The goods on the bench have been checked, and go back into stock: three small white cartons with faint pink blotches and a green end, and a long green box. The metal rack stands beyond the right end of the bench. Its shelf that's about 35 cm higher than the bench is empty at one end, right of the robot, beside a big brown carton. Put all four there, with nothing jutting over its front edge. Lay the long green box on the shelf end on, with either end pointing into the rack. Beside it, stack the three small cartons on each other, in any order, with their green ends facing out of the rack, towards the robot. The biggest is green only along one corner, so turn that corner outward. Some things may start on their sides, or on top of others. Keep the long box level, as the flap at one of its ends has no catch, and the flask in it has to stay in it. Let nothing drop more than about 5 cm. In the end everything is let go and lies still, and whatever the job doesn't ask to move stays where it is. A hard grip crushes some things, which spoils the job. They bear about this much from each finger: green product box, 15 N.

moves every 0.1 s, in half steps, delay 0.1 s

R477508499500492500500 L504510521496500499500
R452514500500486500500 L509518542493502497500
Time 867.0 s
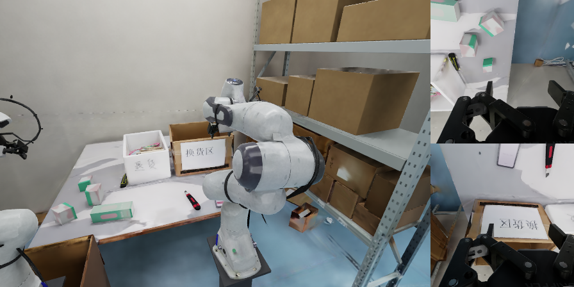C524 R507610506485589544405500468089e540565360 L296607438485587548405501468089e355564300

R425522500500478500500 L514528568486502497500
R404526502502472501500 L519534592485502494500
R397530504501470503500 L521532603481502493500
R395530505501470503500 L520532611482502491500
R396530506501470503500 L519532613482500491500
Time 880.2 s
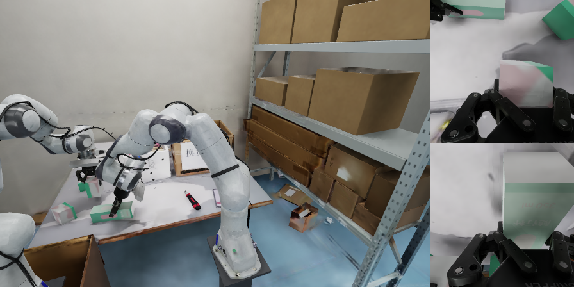C524 R366697462451587490521500402062e464562429 L329680495504598482403499474069e334554405

L532466485501496498490
L533470483
L530468484501496498490
L528466485
L526464484501496496490
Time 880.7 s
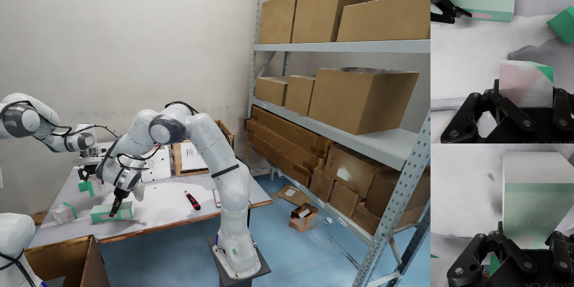C524 R366697462451587490521500402062e464562429 L334679495503598482404498472069e335553404

L521466485
L517468485
L512470486
L510472485
L508474486
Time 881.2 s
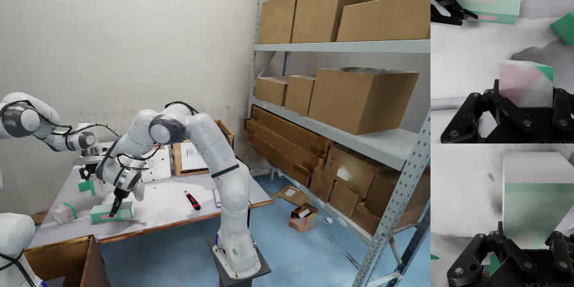C524 R366697462451587490521500402062e464562429 L336677495505598482404499471069e335552403

L503482486
L501492487
L499500491
L499506497
L499508504
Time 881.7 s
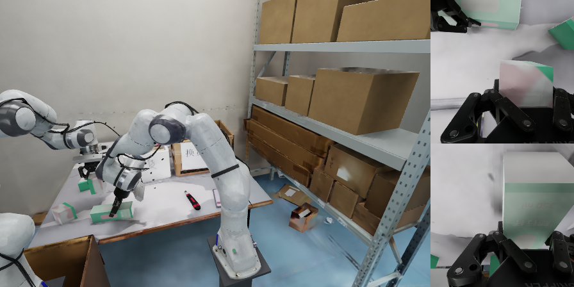C524 R366697463451587489521500402062e464562429 L336674493505598482404500471069e336550400

L498506506
L499504508
L499504508
L499504508
L499504508
L499504508
L500504506
L500504506
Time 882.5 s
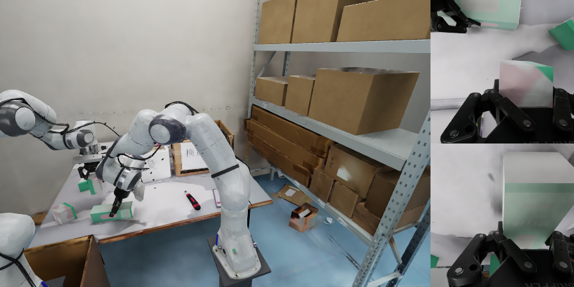C524 R366697463451587489521500402062e464562429 L336674493505598483404500471069e335550400

L500504504
L500504504
L499502504
hold
hold
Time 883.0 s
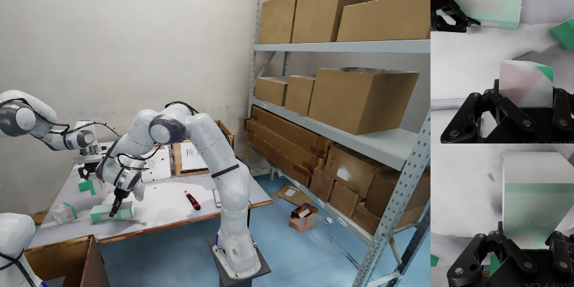C524 R366697463451587489520500402062e464562429 L336675493505598483404500471069e335551400

hold
hold
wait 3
R503480499
R503458499
R502426501
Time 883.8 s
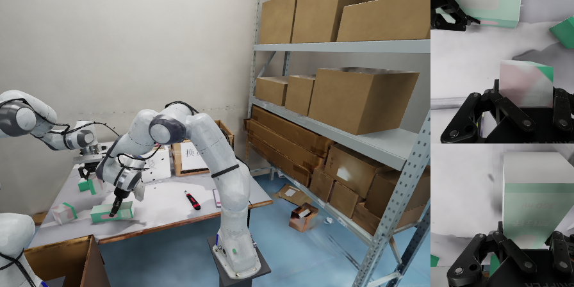C524 R367697463452587490520499402062e465561428 L336675494505598483404500471069e335551400

R496394499
R497378503500504504500
R505376504500508504500
R506404502500506504500
R501432498
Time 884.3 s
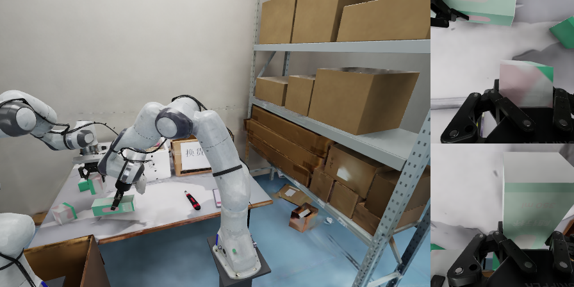C524 R370685465452587491518500402062e471555427 L336675494505598483404500471069e335551400

R491456496
R482468497
R477470499
R472468500
R472468500
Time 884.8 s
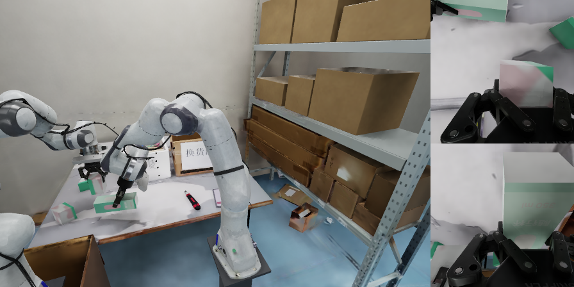C524 R372683464452587491519500402062e475552426 L336675493505598483404500471069e335551400

R476472501
R484482502
R494494504
R499502504
R500506504
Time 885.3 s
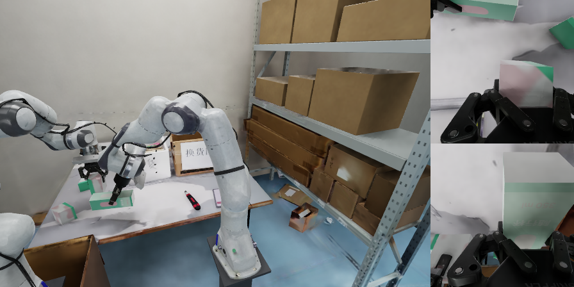C524 R369679464451586491518500402062e476552426 L336675493505598483404500471069e335551400

R501506503
R501506503
R501506503
R501506503
R501506503
R501506503
R501506503
R501506503
R517496511500506500500
R533486520500510500500
R555470531500516500500
R574456536500520500500
R566450522499516502500
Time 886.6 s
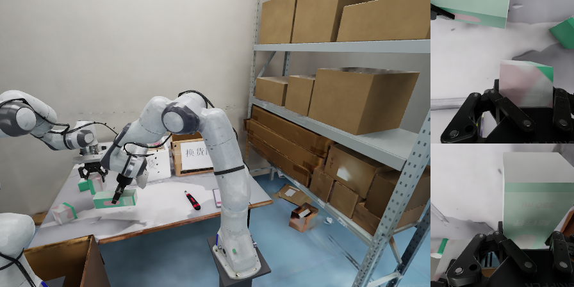C524 R373679469452587495511501401062e478551427 L336675493505598483404500471069e335551400

R574440519499518504500
R579436519499518504500
R588434523499520504500
R595434526499522504500
R597432526499522504500
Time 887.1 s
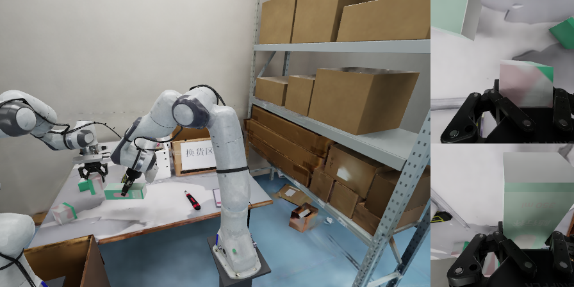C524 R385672476451587501498501400062e489545427 L336675493505598483404500471069e335551400

R597432526499522504500
R578442514499518504500
R578444514499518504500 L517498500500496500490
R579442517500518504500 L532498500500494500490
R585440524500520504500 L548496500500490500490
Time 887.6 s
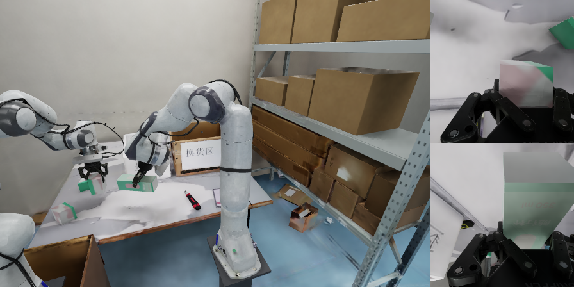C524 R399664483453588508485501401062e503541427 L336675494506598483404500471069e336551400

R572446518500516506500 L548496500499490502490
R574442519500518506500 L565494500499486502490
R576440520500518506500 L577492501500484500490
R582438522500522506500 L591492500500482500490
R568446512500516506500 L576494498500484500490
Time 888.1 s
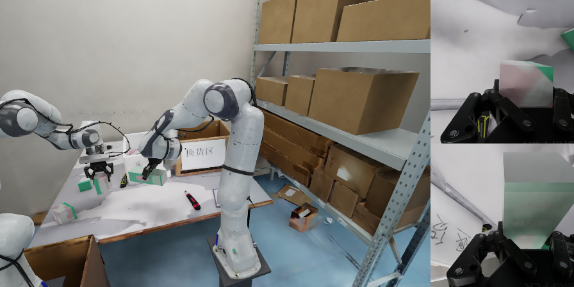C524 R412657491454588514472501404062e516539425 L347674494507598483406500466069e338551400

R572444509500516506500 L581492498501482503490
R574442510499516504500 L586492500502480501490
R580440515499520504500 L597490500502478501490
R567446510499516504500 L584492501502480501490
R570444513500516504500 L585492502502480501490
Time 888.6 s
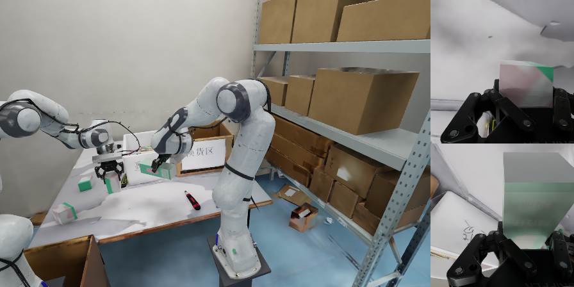C524 R424650497456587520460501408062e526539419 L362673493507598483409500458069e341551400

R572444514500516504500 L587494503500480500490
R579440519500520504500 L596494502500478500490
R566448512499516504500 L583498503500480500490
R569446511501516503500 L587500505500480500490
R571444511501518503500 L590502506500480500490
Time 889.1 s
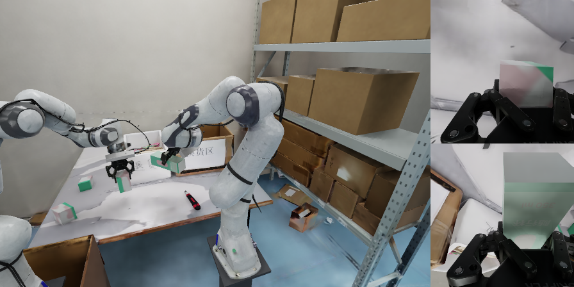C524 R436643504458587524450500413062e534540411 L377671493509598485414500449069e345551400

R578440516501520503500 L598502507500478500490
R565448511501516503500 L586502507500482500490
R567446510501518503500 L588502507500480500490
R569446511501518503500 L592502507500480500490
R578442514501522503500 L600500508500478500490
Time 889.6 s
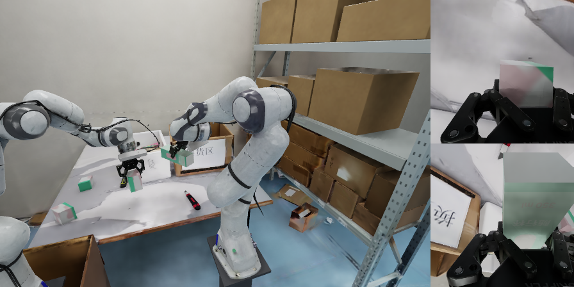C524 R449636509461587529440500420062e539542402 L392670493510598486419499441069e349552401

R565448509502518501500 L586502507500480500490
R568446508504518501500 L590504506500480500490
R568444508504518501500 L592504507498478499490
R575440511502522501500 L601504506499478497490
R564448506502518501500 L586504507499480497490
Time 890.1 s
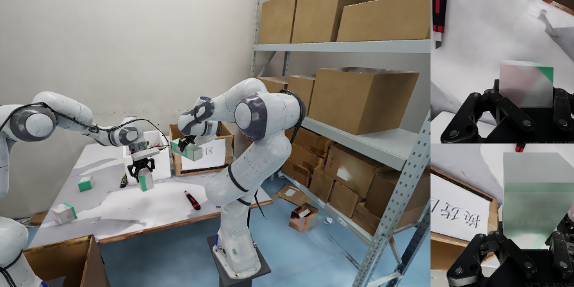C524 R462630514465587534430500429062e541545394 L407669493511599487425500434069e354554403

R565444509501518503500 L588510505500480500490
R567440510503520503500 L590516506500480500490
R575434513502522501500 L600520508500478500490
R563442510502518501500 L585520508500482500490
R565440509502518501500 L572534509500484500490
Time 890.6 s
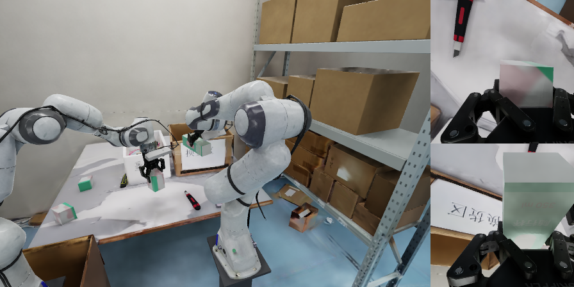C524 R476623518470587539421500439062e540547386 L422670493512598487432499427069e359558406

R568440508503520503500 L558548511500486500490
R576436509501522503500 L551560512503486499490
R564442506501518503500 L542556513503488499490
R568440504502520501500 L533558513503490499490
R569440504504520501500 L523558512504492500490
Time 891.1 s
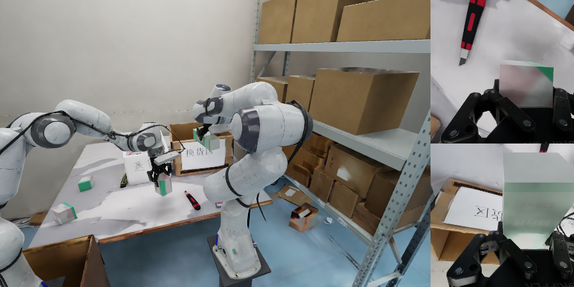C524 R489616522476587542413500450062e538549381 L429678493513598486435498424069e362563410

R576438503504524501500 L517560511504492500490
R563444499501518503500 L515550510504494500490
R565444498501520503500 L511548509504494501490
R570442498501520503500 L511544509504494501490
R578438499502524501500 L511544509504494500490
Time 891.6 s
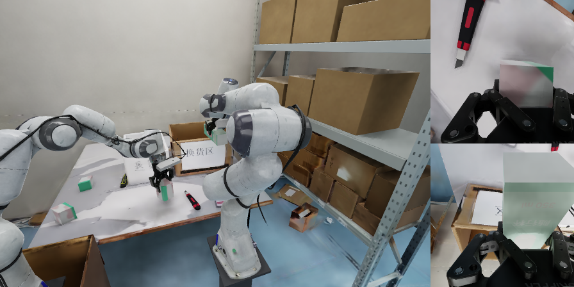C524 R503610524482587546407500463062e535551377 L430686493514598486436498424069e364567413

R564444498502518501500 L513536510506496500490
R567444495502518501500 L511532509506496500490
R568442493504520501500 L511528509506496502490
R578440493503524503500 L510526508506496502490
R564446491503518503500 L510522508506496502490
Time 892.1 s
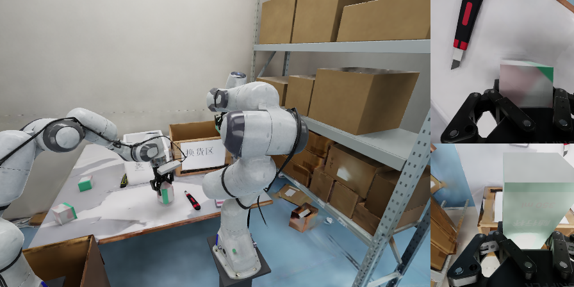C524 R517603525489587548403501477062e531551375 L430691493514598486436498423069e365569415

R565446488502520501500 L509518510506496500490
R568444486502520501500e474508483 L509514510506496500490
R574442487502524501500 L509510510506496502490
R561448488502518501500 L508510507504496501490
R562448484502520501500 L508508507504496501490
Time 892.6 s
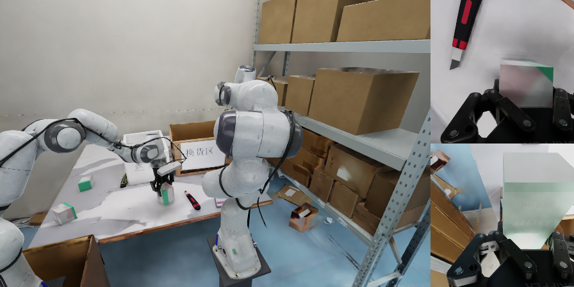C524 R532596525496587549400500492062e527552373 L430692493514598487436499423069e365569415

R565448483502520501500 L508508507
R574444482502524501500 L507508505
R560450485502518501500 L503504503
R562450484502518501500
R565450483500520500500
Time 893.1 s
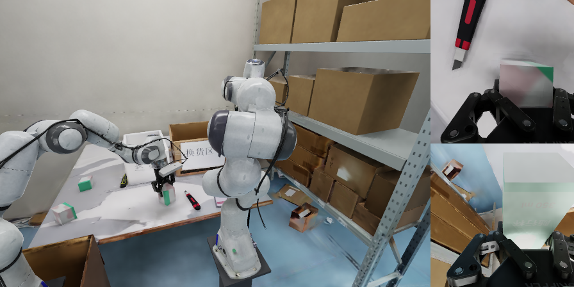C524 R545590523504587550400501506062e523552373 L432693494514598488437499422069e366570415

R575448481499524502500
R560454485499518502500
R562454484500518500500
R566454486500520500500
R575452485500524500500
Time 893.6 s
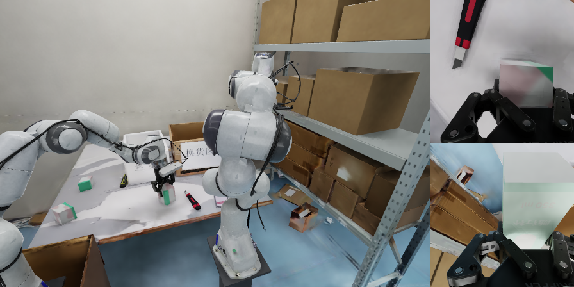C524 R559583518511586549402500520062e520552373 L432693494513598488437499422069e366570415

R563458489499518502500
R565458489497520501500
R569458489497520501500
R579456486498524499500
R564462491498518499500
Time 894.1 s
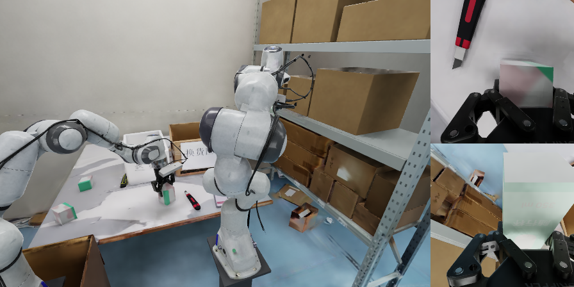C524 R573577513518586548406500535062e517551374 L432693494513598488437499422069e366570415

R567460490497518501500
R567460488497520501500
R577454486497524501500
R564460491497518501500
R567460490497518501500
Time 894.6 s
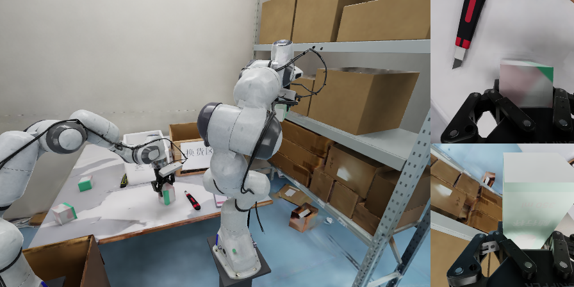C524 R587572508524586545412500548062e516549377 L432693494513598488437499422069e366570415

R571460490497520501500
R579456486498524499500
R566460492498518499500
R566460492498520499500
R570458492497520501500
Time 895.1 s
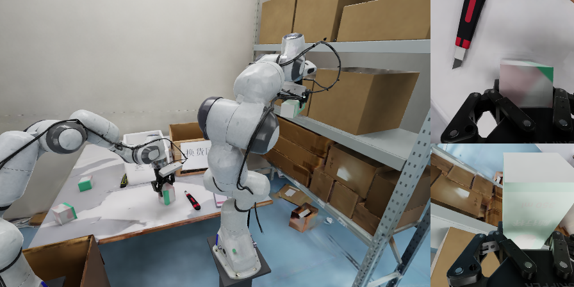C524 R600567504530586541420500560062e515547382 L432693494513598488437499422069e366570415

R578456488497524501500
R566460492497518501500
R569460494497518501500
R572458492497520501500
R580456489497524501500
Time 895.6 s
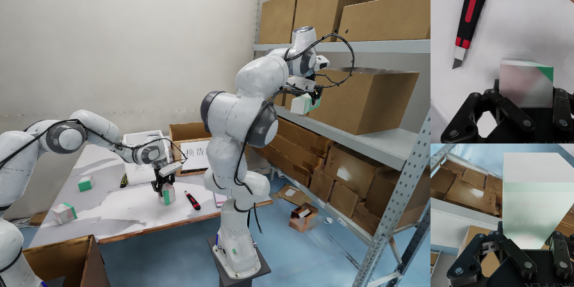C524 R613561499535586536430499571062e516544388 L432693494513598488437499422069e366570415

R567460495498518499500
R567460495496518499500
R564462496496518500500
R560464496497518501500
R556466499497514501500
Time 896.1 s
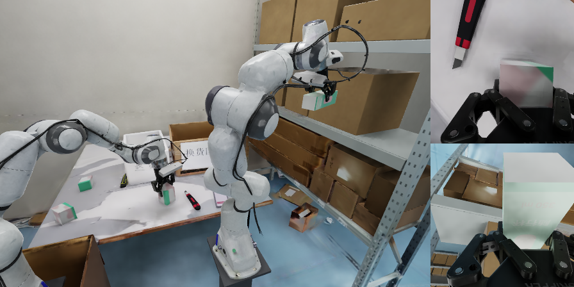C524 R626556494540586531440499580062e519542394 L432693494513598488437499422069e366570415

R539472505498510499500
R531476508498508499500
R524476510497506501500
R522478509497504501500
R520478508497504501500
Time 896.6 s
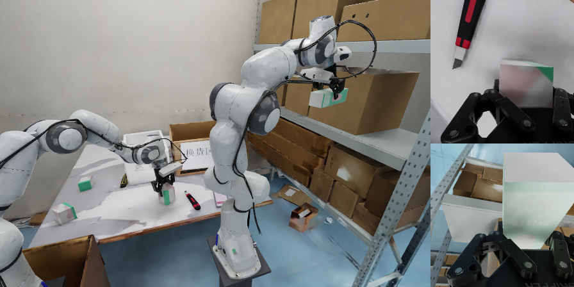C524 R633554492542586527446500584062e521540399 L432693494514598488437499422069e366570415

R520480510
R518482509498504499500
R517482511
R514482512500502500500
R510484513
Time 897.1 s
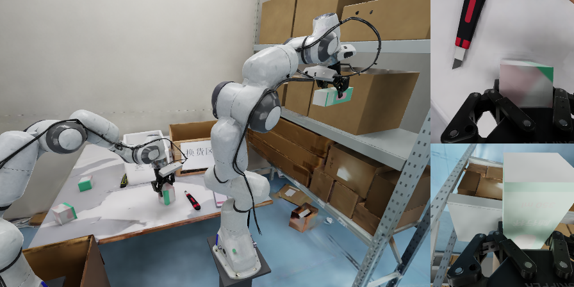C524 R636552491543586526449500586062e522540401 L432693494514598488437499422069e366570415

R505486515
R502488516
R500490517
R498492516
R496494516
